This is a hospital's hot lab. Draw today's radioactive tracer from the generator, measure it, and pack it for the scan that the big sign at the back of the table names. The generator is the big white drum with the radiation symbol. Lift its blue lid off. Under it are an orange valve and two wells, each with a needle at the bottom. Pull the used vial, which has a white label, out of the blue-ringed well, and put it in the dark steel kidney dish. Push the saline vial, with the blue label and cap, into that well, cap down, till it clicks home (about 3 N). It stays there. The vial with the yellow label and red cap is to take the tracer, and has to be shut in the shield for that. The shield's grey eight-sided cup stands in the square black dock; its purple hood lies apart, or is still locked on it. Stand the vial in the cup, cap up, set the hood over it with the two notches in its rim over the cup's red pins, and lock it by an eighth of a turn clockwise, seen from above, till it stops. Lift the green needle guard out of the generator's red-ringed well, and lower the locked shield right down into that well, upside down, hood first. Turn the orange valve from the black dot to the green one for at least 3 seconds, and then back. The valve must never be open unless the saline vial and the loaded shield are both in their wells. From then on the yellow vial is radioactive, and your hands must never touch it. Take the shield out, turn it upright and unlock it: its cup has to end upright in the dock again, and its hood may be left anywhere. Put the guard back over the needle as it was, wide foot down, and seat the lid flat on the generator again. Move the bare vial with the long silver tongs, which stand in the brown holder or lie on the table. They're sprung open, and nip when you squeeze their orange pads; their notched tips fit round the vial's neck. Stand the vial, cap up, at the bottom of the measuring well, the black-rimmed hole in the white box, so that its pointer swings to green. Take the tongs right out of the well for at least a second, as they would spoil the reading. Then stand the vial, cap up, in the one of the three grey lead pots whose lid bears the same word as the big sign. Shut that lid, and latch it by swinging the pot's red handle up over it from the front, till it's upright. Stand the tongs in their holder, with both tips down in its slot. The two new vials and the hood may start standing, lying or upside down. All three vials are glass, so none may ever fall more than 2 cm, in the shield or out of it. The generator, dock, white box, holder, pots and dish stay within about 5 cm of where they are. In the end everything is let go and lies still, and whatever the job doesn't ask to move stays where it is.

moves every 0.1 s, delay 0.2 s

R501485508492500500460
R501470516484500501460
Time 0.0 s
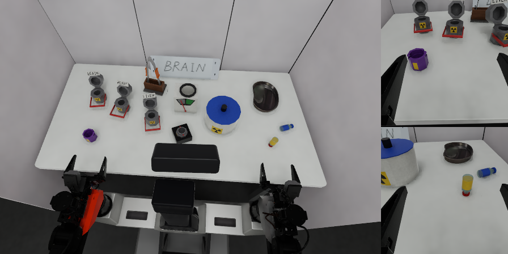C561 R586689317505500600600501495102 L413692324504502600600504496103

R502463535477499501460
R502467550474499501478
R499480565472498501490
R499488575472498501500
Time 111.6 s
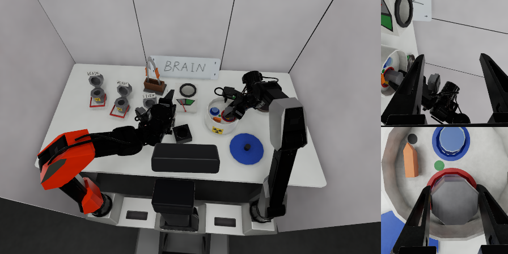C561 R548702383453586517532499595048 L491658369522525594493404527062

R500463502 L474513516495520503500
R500459502503500500490 L467511513495523502500
R489455495512489502490 L460505505498523499500
R478454488521479504490 L458501498500522497500
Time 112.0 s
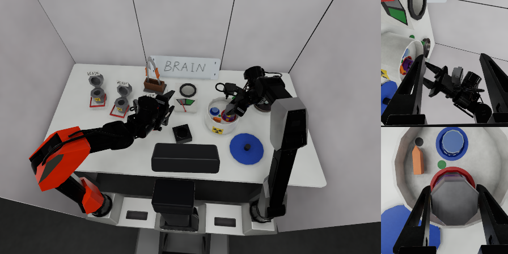C561 R549694382453587516532500595048 L488664372546533582507406534062

R468459480527473506490 L457497487502522495500
R465466476530470506490 L458493480504522493500
R460477482530470505490 L461491477506518493500
R456483492531471505490 L466490477506515493500
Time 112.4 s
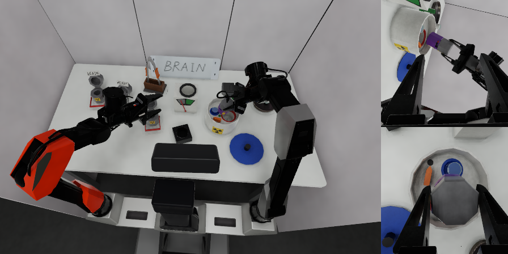C561 R540680378443579524503473596048 L476666368576531557516406530062

R450488498531472506490 L479493486504507496500
R448491499531472506490 L490496498
R447491494532472505490 L498498500
R448492491532473506490
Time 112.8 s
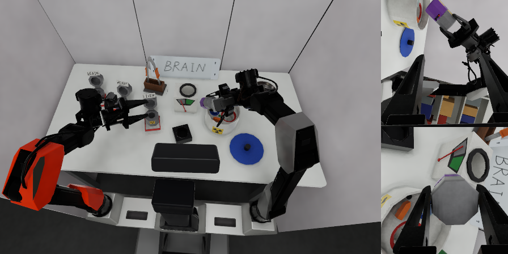C561 R522675376428564528470435570048 L465664361587522544514403522062

R449490484532474507490
R451491479533475507490
R455489471533475508490
R457488467533476509490
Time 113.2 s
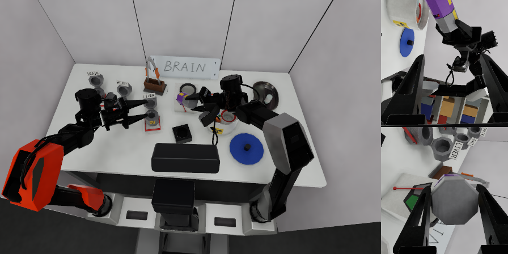C561 R502672373414546524458411519048 L465664361587522544514403522062

R466489468530480508490
R472491469526483508490
R485494481514491505490
R494496492505497502490
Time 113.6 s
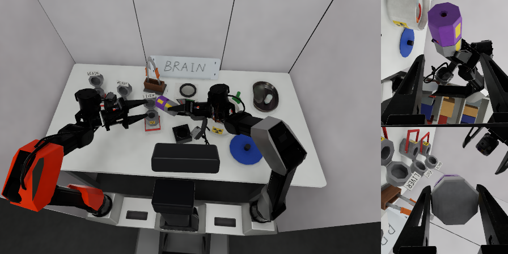C561 R487669361405529512468411467048 L465663361587522544514403522062

R498495499
R499494501
R500494501
R500494501
